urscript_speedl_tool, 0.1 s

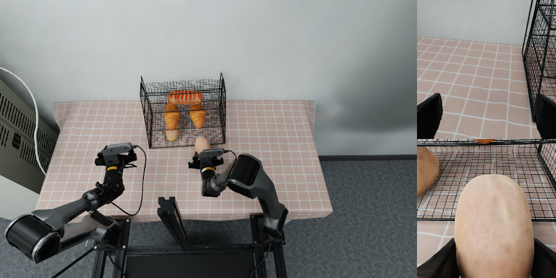R -2 959 483, -13 46 88, 99 0 15, 55. L -329 844 448, -15 36 92, 99 1 16, 80. Camera 1003, 2 87 50, 100 -2 0

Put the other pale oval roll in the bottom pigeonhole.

speedl(in_tool([0.006, -0.001, 0.025, -0.01, -0.04, 0.00]), a=5) # right
rq_move(218) # right
speedl(in_tool([0.000, 0.000, 0.000, 0.00, 0.00, 0.00]), a=5) # left
rq_move(50) # left
